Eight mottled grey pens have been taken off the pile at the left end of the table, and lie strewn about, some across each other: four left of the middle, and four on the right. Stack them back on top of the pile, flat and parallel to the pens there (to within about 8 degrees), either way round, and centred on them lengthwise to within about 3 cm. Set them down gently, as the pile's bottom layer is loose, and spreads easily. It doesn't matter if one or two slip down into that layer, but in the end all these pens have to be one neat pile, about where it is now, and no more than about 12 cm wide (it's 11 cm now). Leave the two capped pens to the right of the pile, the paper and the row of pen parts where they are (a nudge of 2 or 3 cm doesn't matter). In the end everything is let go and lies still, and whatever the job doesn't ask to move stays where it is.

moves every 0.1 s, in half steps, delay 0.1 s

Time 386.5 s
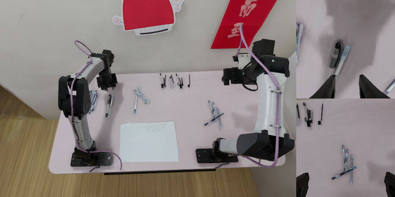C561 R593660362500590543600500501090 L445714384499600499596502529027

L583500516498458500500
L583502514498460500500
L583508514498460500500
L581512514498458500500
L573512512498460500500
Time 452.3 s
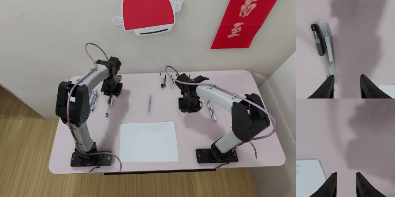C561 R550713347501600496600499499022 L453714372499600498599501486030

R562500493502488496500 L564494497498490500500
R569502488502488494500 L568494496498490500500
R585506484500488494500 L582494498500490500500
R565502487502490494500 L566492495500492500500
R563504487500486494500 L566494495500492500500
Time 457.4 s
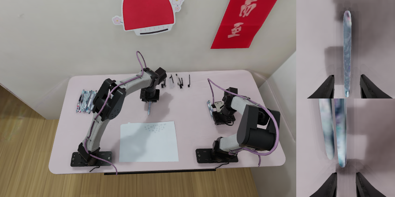C561 R594731337502600497599499513022 L500727370499600499599501490030

R500516506
R500514504
R500500500
hold
R500498500
hold
R499504510
R499512516
R497512526
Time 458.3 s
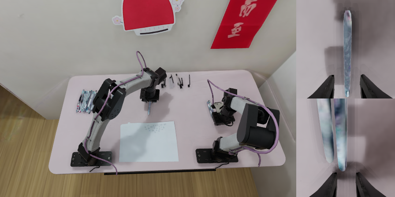C561 R594732337502600497599499514022 L499727370498600499599501490030

R496510532
R496510540
R496510546508502498500
R495510550512502499500
R495510556514502499500
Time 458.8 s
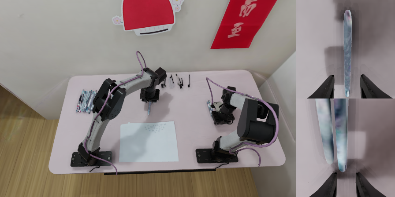C561 R594732337502599490599500515022 L499727370498600499599502490030

R493510562518504501500
R493510566520504501500
R494510568522504501500
R492510573524504501500
R492510573526504503500
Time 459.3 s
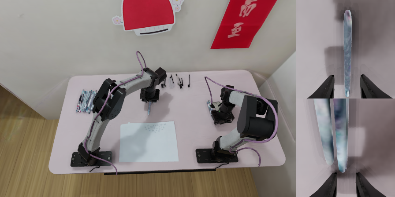C561 R594732337503599485599499515022 L499727370498600499599502490030

R492510573528504503500
R492510573528504503500
R492510573528502503500
R492510573528502505500
R492510573530502504500
R492512573530502504500
R492510573530502504500
R493506562530502504500
R495502554530502504500
R494498548530502504500
R494498548528502505500
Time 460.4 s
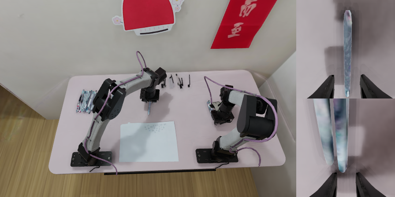C561 R594732337504599485599498515022 L499727370498600499599502490030

R494496544524502505500
R494496540518502503500
R494496542516502503500
R494498544516502503500
R494498548516502503500
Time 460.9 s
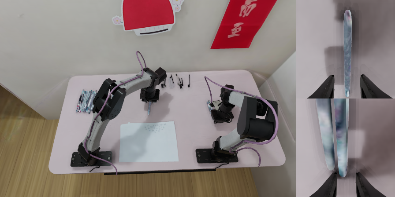C561 R594732339503599490599498515022 L499727370498600499599502490030

R495500550516502503500
R495500550514502503500
R494502548514502503500
R494502548516502503500
R494502546516502501500
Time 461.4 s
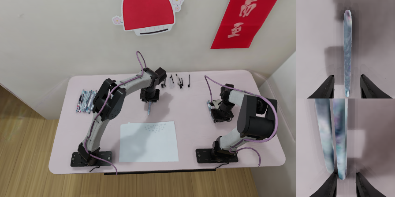C561 R594732341503599489599499515022 L499727370498600499599502490030

R494502546518502501500
R494502546518502501500
R494502546516502501500
R494502546516502501500
R494502544516504501500
R494502544516504503500
R494502544518502503500
R494498544516502503500
R494494544516502503500
R494492544516502503500
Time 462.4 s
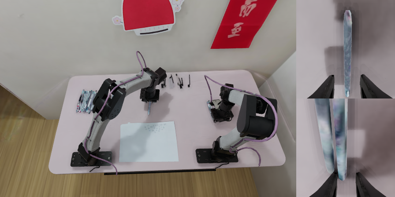C561 R594732341503599489599499515022 L499727370498600499599502490030

R494490542516502501500
R494488536512502501500
R491488528510502503500
R491488524508502504500
R491488522506502504500
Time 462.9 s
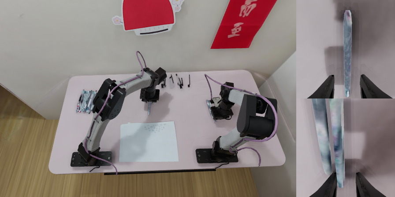C561 R594732345503600495599497514022 L499727370498600499599502490030

R491492520506502504500
R491494520506502504500
R491498516
R491502516
R491502514
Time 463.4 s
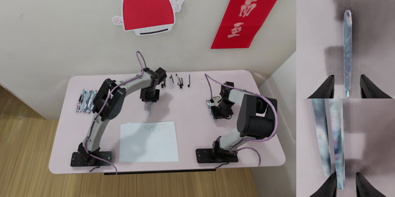C561 R595732346504600496599497514022 L499727370498600499599502490030

R491504513
R491502511
R491502511
R490502509
R490502509
R490502509
R490502509
R490502509
R490502509
R490502509 L500514500
R490502509 L500530502
R490502509 L500536502500502500500
R490502509 L498544500
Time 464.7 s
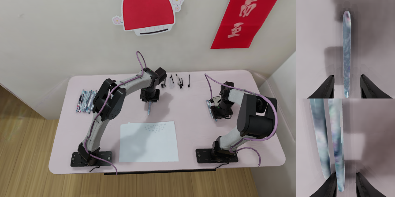C561 R595732346504600496599497514022 L500728370499600499599501490030

R490502509 L498544498
R490502509 L498540498
R490502509 L500536500500502500487
R490502509 L500534500500502500487
R490502509502502504485 L498528500500502500483
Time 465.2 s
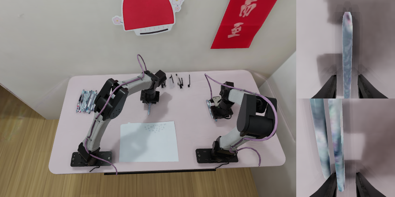C561 R595732346504600496599497514022 L500733370499600499599501490021

R490502509502502504485 L498522498498502502489
R492500508502502502494 L498518498
R492500506 L496516498
R492500506 L496516498
R492500508 L498516498
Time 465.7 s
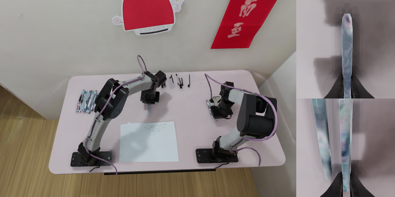C561 R594732346503600496599498514008 L500734370499600499599501490008

R492478508 L498488498
R492456508 L498460498
R477430511502504502500 L482434499
R463408514504506502500 L466416500
R437420511502508502500 L442420497
R420442502498510502500 L426422504
